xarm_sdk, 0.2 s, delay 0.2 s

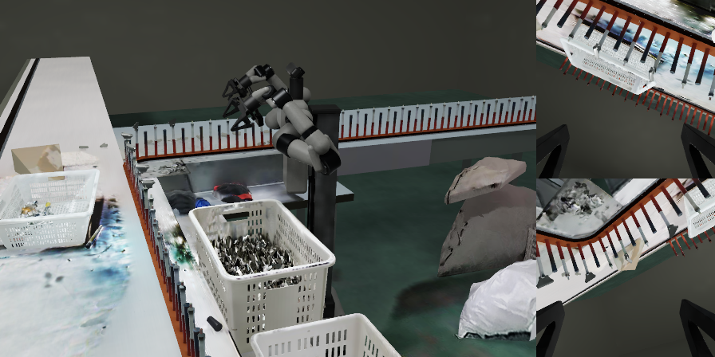R 321 -248 564, 78 0 -62, 30 88 37, 89. L 322 250 565, 78 1 -62, -31 87 -38, 90. Base. Camera 350 2182 1039, -9 -94 -34, -100 9 0
right.set_servo_cartesian([320.7, -248.0, 563.6, 149.0, 43.4, 139.0])
right.set_gripper_position(840)
left.set_servo_cartesian([322.0, 249.6, 565.5, -148.3, 43.1, -137.3])
left.set_gripper_position(846)
base.move(0.0, 0.0, 0.0)

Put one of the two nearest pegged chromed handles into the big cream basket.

base.move(17.1, -10.9, -0.6)
